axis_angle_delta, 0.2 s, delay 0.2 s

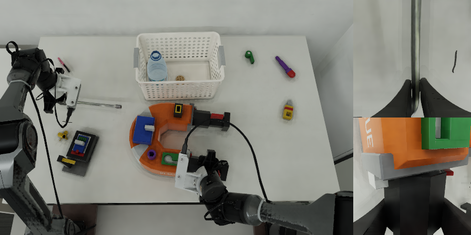R 181 -83 48, 57 5 -82, 82 -17 55, 50. L 400 355 50, 0 0 -100, -99 11 0, 8. Camera 2 5 856, 39 -1 -92, -1 -100 1

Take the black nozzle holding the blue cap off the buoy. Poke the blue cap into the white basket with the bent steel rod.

right position: 0.1 -0.7 -0.1; rotation: -0.52 -0.39 0.76 2.8; gripper: 3.6
left position: 0.0 0.0 0.1; rotation: 0.76 0.48 -0.43 0.1; gripper: 0.0
